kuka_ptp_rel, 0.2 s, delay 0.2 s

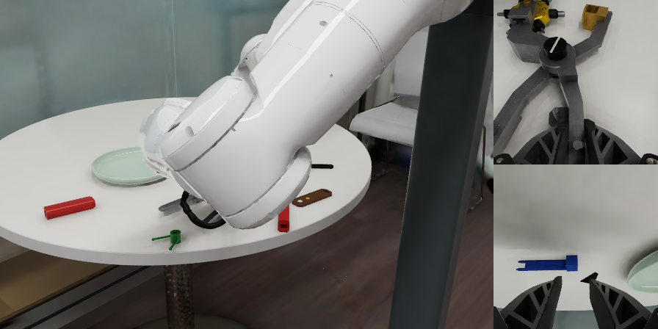R joints 5 -68 -52 -85 -43 13 33, 579 -118 50, 70 5 -71, -5 100 1, 29. L joints 68 -40 -38 -98 -20 20 -42, 355 64 15, 12 -69 -71, -98 -18 0, 12. Camera -180 770 465, 53 -75 -39, -82 -58 0

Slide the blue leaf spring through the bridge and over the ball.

R: PTP_REL {A1 -1.66, A2 -1.13, A3 0.21, A4 3.20, A5 0.26, A6 -0.60, A7 -1.27}
R: GRIP(29.6)
L: GRIP(0.0)
